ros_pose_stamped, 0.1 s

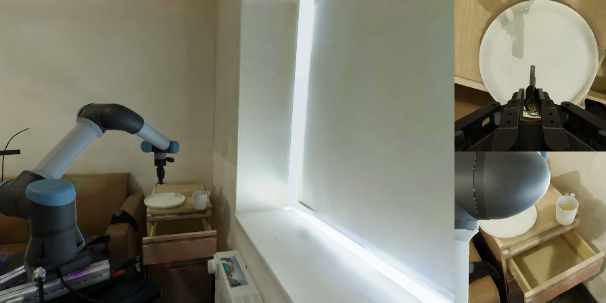R 684 388 143, 0 0 -100, -38 -93 0, 17. Camera -208 -836 540, 79 60 -13, 60 -80 2
pose: {position: {x: 0.6840, y: 0.3878, z: 0.1430}, orientation: {x: 0.981, y: -0.192, z: -0.002, w: 0.000}}
gripper: {position: 0.0173}

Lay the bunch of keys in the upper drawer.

pose: {position: {x: 0.6846, y: 0.3885, z: 0.1470}, orientation: {x: 0.981, y: -0.192, z: 0.000, w: -0.001}}
gripper: {position: 0.0002}
